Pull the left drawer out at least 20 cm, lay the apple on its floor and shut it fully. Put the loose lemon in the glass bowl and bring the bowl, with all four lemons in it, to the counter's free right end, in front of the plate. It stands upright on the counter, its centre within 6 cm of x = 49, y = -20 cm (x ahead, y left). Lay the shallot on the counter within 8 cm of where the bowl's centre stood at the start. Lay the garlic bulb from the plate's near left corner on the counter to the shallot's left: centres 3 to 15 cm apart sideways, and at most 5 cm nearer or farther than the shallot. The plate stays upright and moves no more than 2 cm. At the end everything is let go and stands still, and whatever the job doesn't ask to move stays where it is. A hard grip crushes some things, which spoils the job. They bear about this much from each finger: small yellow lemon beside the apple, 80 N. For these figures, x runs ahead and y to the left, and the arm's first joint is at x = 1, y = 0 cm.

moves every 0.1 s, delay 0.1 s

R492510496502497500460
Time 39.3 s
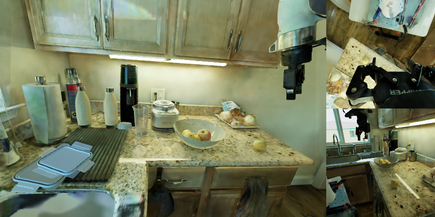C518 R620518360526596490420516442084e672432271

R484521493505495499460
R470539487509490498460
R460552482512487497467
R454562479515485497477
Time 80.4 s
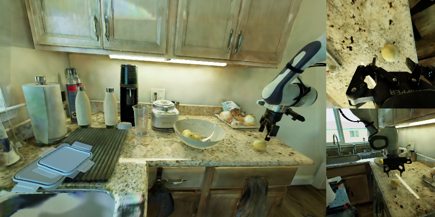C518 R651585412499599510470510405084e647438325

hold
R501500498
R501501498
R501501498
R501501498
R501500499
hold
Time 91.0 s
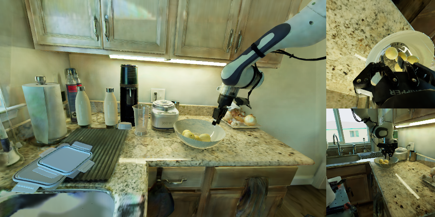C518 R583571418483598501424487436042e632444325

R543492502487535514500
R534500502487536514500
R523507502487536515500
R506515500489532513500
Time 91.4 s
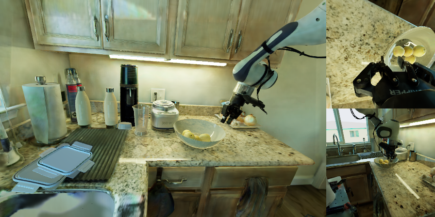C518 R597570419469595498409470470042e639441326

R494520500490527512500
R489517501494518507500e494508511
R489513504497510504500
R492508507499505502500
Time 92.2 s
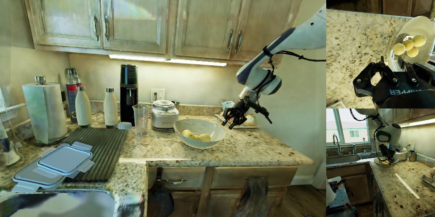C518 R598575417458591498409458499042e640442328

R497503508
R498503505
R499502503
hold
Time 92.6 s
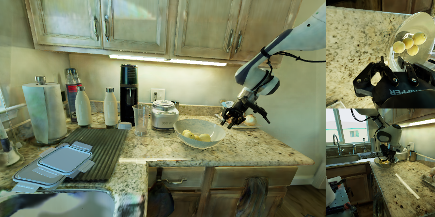C518 R597575419458591499409458500042e639442329

hold
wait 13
R497506498
R494513498
R493514498
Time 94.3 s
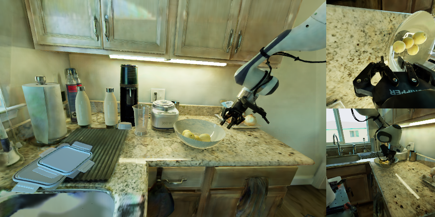C518 R596575420458591499409458499042e638443329

R493518499
R494520501
R494521502
R495520504
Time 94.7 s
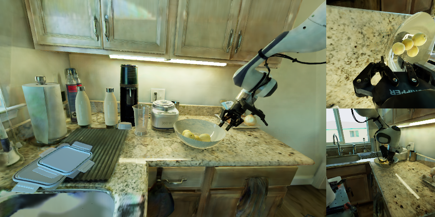C518 R594578418457590499410457499042e637444330

R495518505
R494517506
R494516507
R494515507
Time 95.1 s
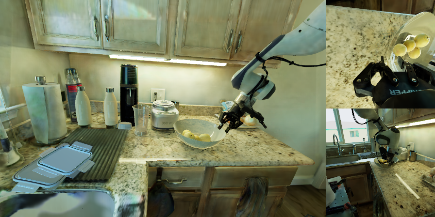C518 R593581417457590499410457499042e636445331

R496513507
R497511508
R498509508501500499460
R498508507501500500460
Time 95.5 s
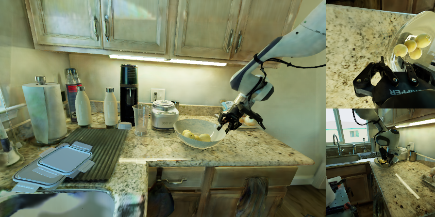C518 R592583417458591499409458499041e634446332

R498508507501500500461
R498508506500500499471
R499508506500500499481
R499506504500500499490
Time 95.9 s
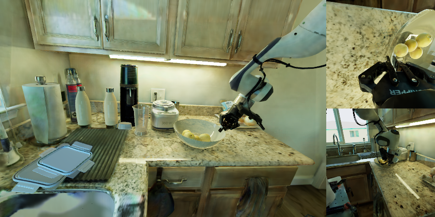C518 R592584418458591500409458499008e634447332

R498504502500500500494
R498503500499500500494
R499503499499500500494
R499503499
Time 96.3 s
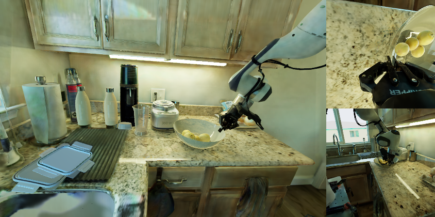C518 R592584420458591500409458499006e633447333

R499503499
R499503498
R499503498
R499503498
R499503498
R499503498
R499503498
R499503498
R499503498
R499503498
R499503498
R503498498499500498494
R506493498499500496494
R511489498499500494494
R515485498499500492494
R526486497499501494494
R536486497500501495494
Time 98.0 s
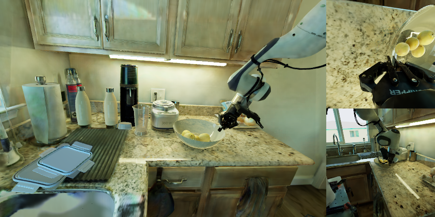C518 R592583420461592500408461498006e633447333

R549488496499502497494
R559489494499502498494
R551490492
R552490490
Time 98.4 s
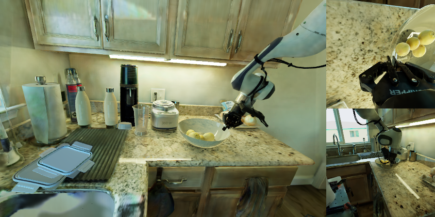C518 R601582422464593501407464499006e635446332

R553490488
R549490487
R553491487
R556491487
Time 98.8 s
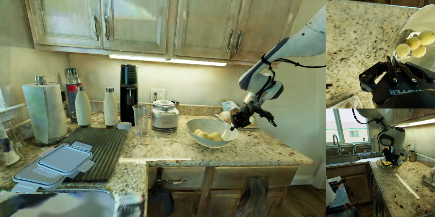C518 R613582423464593502407464500006e639445333

R551491487
R553491487
R554491487
R549491487
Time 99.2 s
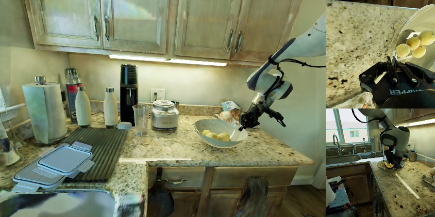C518 R626582423464593502407464500006e643444334

R552491487
R553491487
R549491487
R551492487
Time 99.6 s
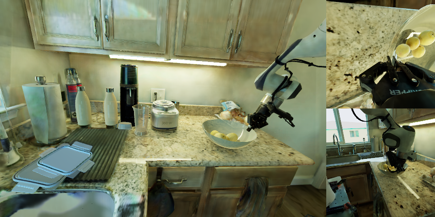C518 R640582423464593501407464500006e647443335

R552492487
R547492487
R550492487
R551493488e522494498
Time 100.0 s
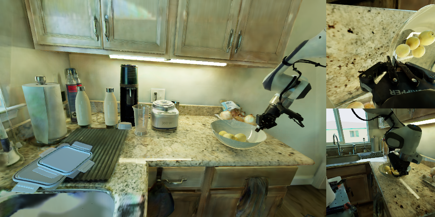C518 R653582423464593501407464500006e650443336

R546493489
R548493490
R550492492
R545493494
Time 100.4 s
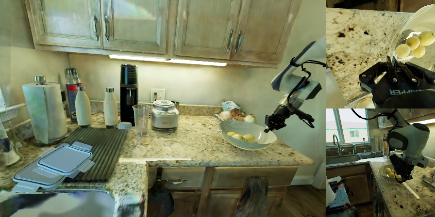C518 R666582421464593501407464500006e655443337

R548493495
R550493496
R546493496
R549493497
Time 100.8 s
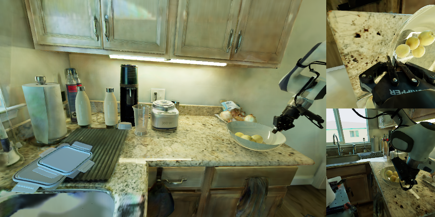C518 R678582421464593501407464500006e658444340

R549493497
R547493497
R536492496
R531496496498498501494
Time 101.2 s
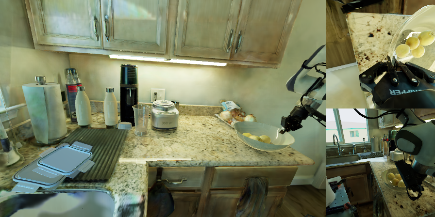C518 R690582421464593501407464500006e661446343

R525499496498498502494
R524501496498498503494
R522502496499499503494
R521502497499499503494
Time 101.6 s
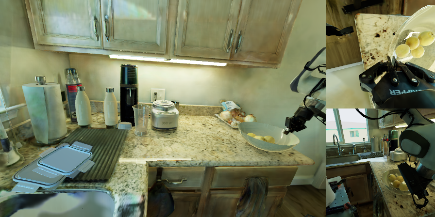C518 R695583421462592500408462499006e663448345

R518502497
R517502498500499502494
R517502497
R517504497500500502494
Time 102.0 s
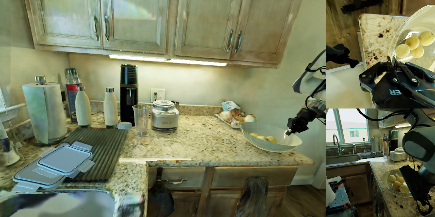C518 R699584421459591500409459499006e665450348

R516504497
R514503496
R512502496
R510502496
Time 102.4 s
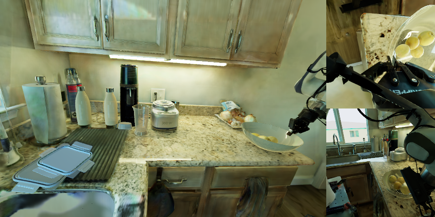C518 R700584421457590500410457498006e666451349

R509502496
R509502496499500500536
R509502496499500500536
R509502496499500500534
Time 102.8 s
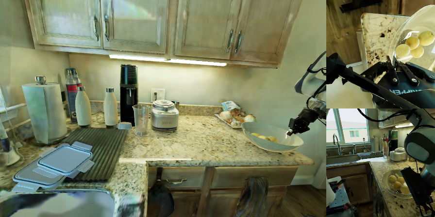C518 R701584421458591500409458498013e667451349

R507501496499500500525
R503498497499500500515
R499496498499500500506
R496493500
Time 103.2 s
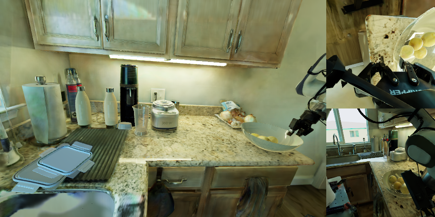C518 R704586420458591500409458499042e667452350

R496494500e503495494
R496494499e503495495
R496495498
R496495499
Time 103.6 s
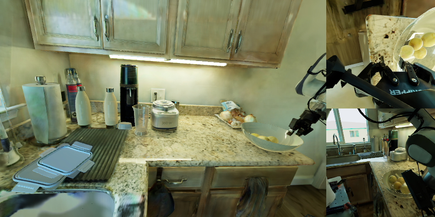C518 R704586420459591499409459498042e667452350

R496495499
R497497498
R498498498
R499500497
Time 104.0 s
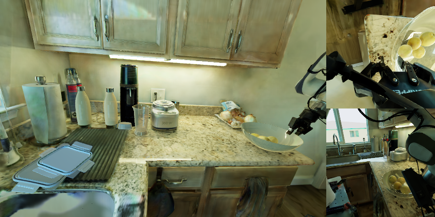C518 R703584421458591499409458499042e668452349

R500501497
R500502498
hold
hold
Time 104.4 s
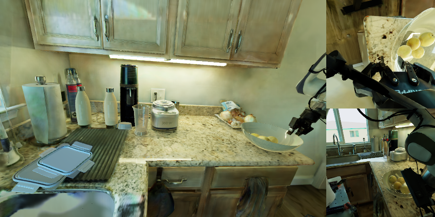C518 R703584420458591499409458500042e668451349

hold
hold
hold
hold
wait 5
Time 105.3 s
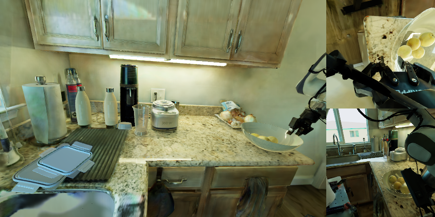C518 R703584420458591499409458499042e668451349

R507487501
R513473501
R506460509501506499514
R495451517501513499514
R467461529500523498512
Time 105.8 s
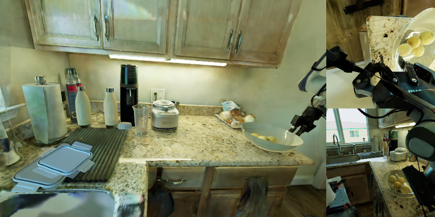C518 R706579422460592501408460501049e668449346

R444475537500530496500
R427491542500534494500
R420500543500537493500
R421504542500538493500
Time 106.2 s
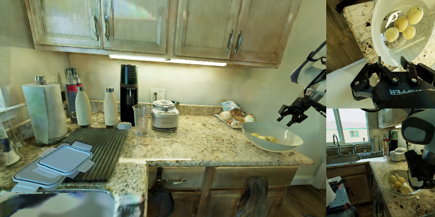C518 R692570434467593513410464527056e662444340

R425504542501539494500
R428503543501540494500
R432504545501540494500
R438507550500539493500e448529515
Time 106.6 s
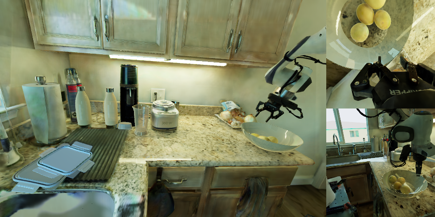C518 R666570447480595525425469558056e650445338

R444510557500538492500e442542522
R463517572499533495500
R479525584499528498500
R496542574490518497500
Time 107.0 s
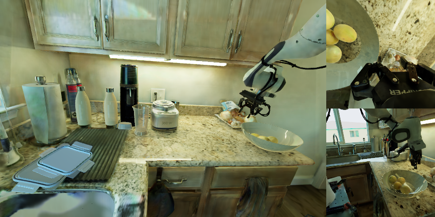C518 R647570462493595530450470581056e638452342

R505557558481510496500
R507558539474505495500
R505552527471502495500
R500537518478500496500
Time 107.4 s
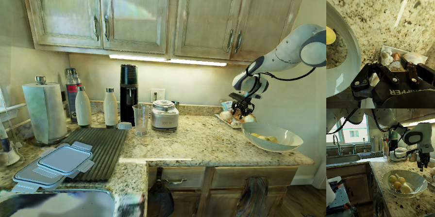C518 R648581476497599515460485590056e634470356

R497524513486499497500
R495516508492499498500
R492511502495499498500
R492508499496499499500
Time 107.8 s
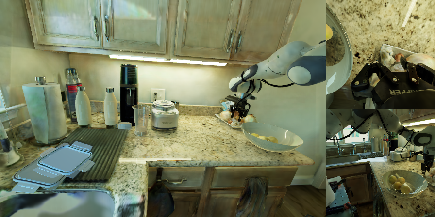C518 R649586480499600503460497592056e638483364

R494507497496499499500
R496507498497499499500
R498505499
R500503500
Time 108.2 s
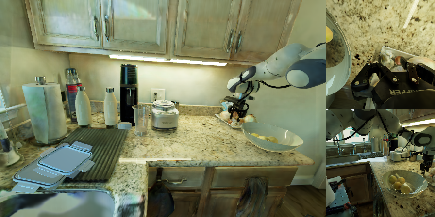C518 R647588480500600500460500592056e638486365

hold
R501498500
R501497500
R501498499
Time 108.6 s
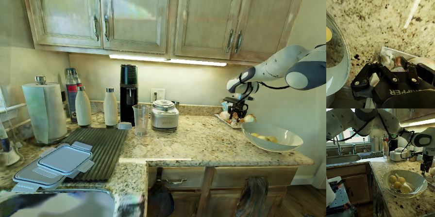C518 R647589480500600500459500591056e638487366

R500499499
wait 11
R500505498
R502510498
R502509499
R502511501
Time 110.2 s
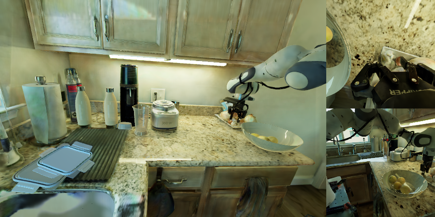C518 R648589479501600499460501592056e638487366

R501512502
R500514503
R500515503
R500515504
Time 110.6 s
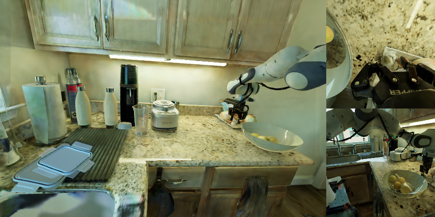C518 R648591478501600498460502592056e638487366

R500515504
R499513505
R499511506
R498508506503499501500
